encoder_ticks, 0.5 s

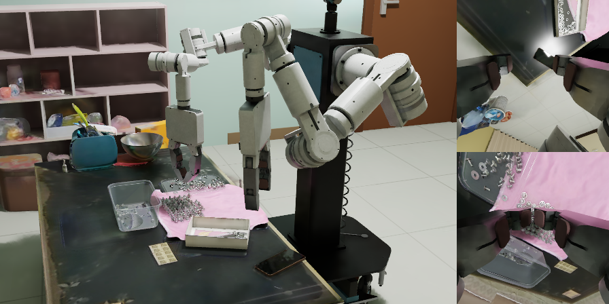R joints -12 85 21 -62 70 101 -159, 497 -138 90, -1 1 -100, -50 87 1, 14. L joints -149 -74 113 -106 -69 148 -23, 445 430 261, -7 -3 -100, -65 -75 7, 102. Camera 986 1676 887, -32 -88 -34, -94 34 0
1911,3013,2283,1338,2848,3197,242,14,355,1210,3335,839,1267,3728,1792,102

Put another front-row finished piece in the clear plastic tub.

1916,3008,2306,1364,2819,3143,302,14,359,1208,3334,834,1264,3729,1787,102
